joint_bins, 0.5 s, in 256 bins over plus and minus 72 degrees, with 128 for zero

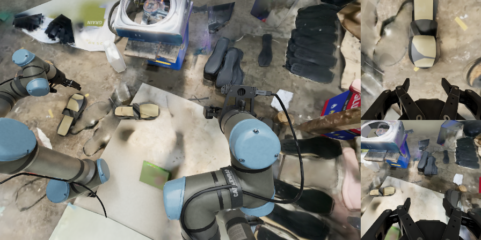R joints -72 -53 -112 -78 82 16, 372 -365 420, 50 0 -87, -1 -100 0, 88. L joints -59 -106 -109 -55 88 221, 532 463 84, 0 0 -100, 18 98 0, 88. Camera 189 -261 980, 22 8 -97, 11 -99 -5

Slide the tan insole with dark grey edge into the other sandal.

128 128 128 128 128 128 255 128 136 138 110 128 128 255
